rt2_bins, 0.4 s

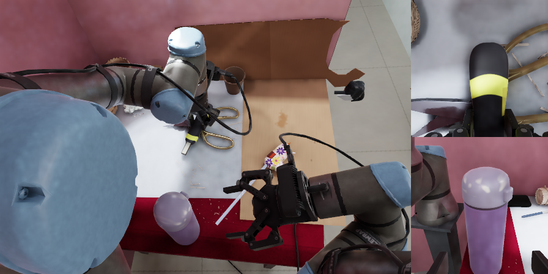R 222 23 161, -17 91 -38, 98 19 0, 88. L 504 141 28, -1 0 -100, -25 -97 0, 37. Camera 75 -3 753, 47 14 -87, 15 -99 -7

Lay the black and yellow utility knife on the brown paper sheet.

0 128 128 128 128 128 128 1 129 101 153 127 127 88 255
